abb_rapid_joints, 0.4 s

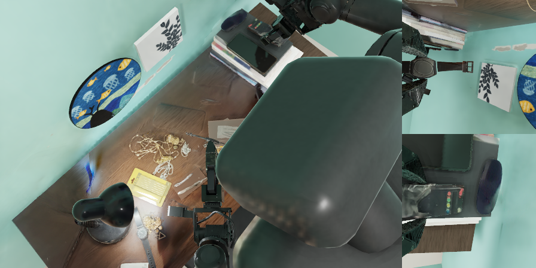R joints 21 -53 -10 -101 -51 54 -7, 343 -536 114, 41 -15 -90, 0 -99 17, 55. L joints 4 31 -69 -89 112 -12 -38, 231 -88 169, 64 -77 2, 11 12 99, 36. Camera 117 103 1018, 18 -22 -96, -77 -64 0
T_ROB_R: MoveAbsJ [21.1,-53.1,-9.7,-100.7,-50.7,53.9,-7.2], vmax, fine, tool0;
T_ROB_R: g_MoveTo 54.9;
T_ROB_L: MoveAbsJ [4.5,31.1,-69.1,-89.3,111.6,-12.1,-37.9], vmax, fine, tool0;
T_ROB_L: g_MoveTo 35.8;

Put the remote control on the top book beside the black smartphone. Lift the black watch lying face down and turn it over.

T_ROB_R: MoveAbsJ [20.8,-53.2,-8.9,-99.1,-49.7,52.3,-6.1], vmax, fine, tool0;
T_ROB_R: g_MoveTo 14.4;
T_ROB_L: MoveAbsJ [3.9,28.2,-68.8,-86.0,113.1,-10.7,-41.8], vmax, fine, tool0;
T_ROB_L: g_MoveTo 0.0;
